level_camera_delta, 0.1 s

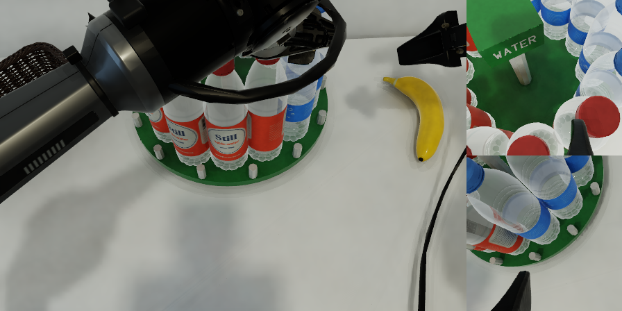R 231 336 359, -53 73 43, 83 34 44, 100. L 32 301 346, 13 77 63, 98 1 -22, 46. Camera 587, -3 84 54, 100 4 0

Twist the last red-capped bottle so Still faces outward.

R500500500500500500500 L500500500500500500501
